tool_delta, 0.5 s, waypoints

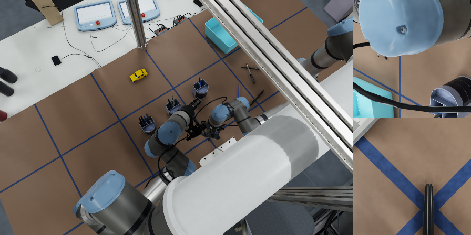R 209 1348 358, 0 100 0, -97 0 22, 32. L 86 999 391, 37 67 65, -59 70 -39, 32. Camera 1361, 0 95 30, 100 0 0

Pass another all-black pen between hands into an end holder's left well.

R500501500500500500501 L500500500500500500499
